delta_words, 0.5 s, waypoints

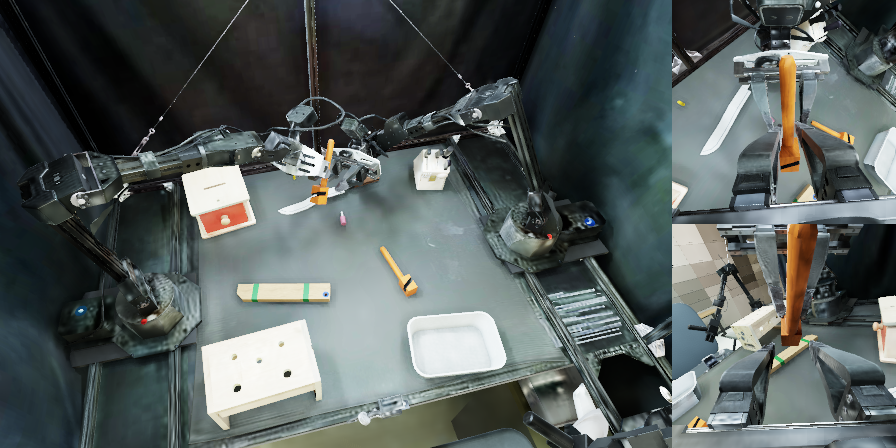R -19 726 681, -62 -7 -78, -77 27 59, 38. L -36 685 679, 59 70 40, 75 -29 -60, 14. Camera 905, -1 79 61, 100 1 0

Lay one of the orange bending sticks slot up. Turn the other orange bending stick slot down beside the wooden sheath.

R left 4 up 6 away 8 tipnear 3 cw 2 open 1 L left 4 up 4 away 15 tipaway 2 tipright 1 close 14
